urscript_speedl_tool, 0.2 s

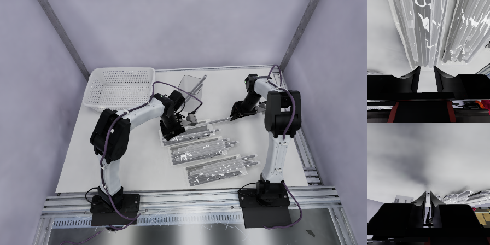R 212 905 579, -22 97 -4, 21 1 -98, 8. L -107 885 478, 15 99 3, 24 -1 -97, 40. Camera 937, -3 85 52, 100 4 0

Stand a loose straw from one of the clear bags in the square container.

speedl(in_tool([0.173, 0.008, -0.176, 0.55, 0.62, -0.25]), a=5) # right
rq_move(255) # right
speedl(in_tool([0.000, 0.000, 0.000, 0.00, 0.00, 0.00]), a=5) # left
rq_move(133) # left
